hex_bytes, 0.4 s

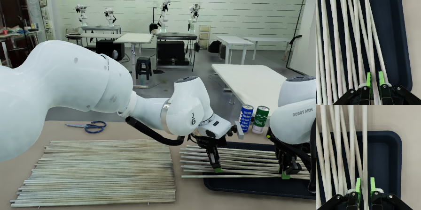R 446 505 502, 17 99 -2, -12 0 -99, 17. L 222 504 526, 39 92 -5, -13 0 -99, 17. Camera 554, 1 45 89, 100 -2 0

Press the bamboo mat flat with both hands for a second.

80280E80C804805802CC87FF7FF7FE800800800CB9
